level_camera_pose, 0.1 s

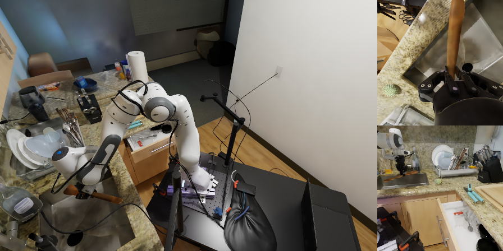R -512 904 458, 2 100 1, -23 1 -97, 27. Camera 1134, 0 67 74, 100 0 0
R372726364502600501477501403027

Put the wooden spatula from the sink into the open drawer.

R384720386500600500490500401000
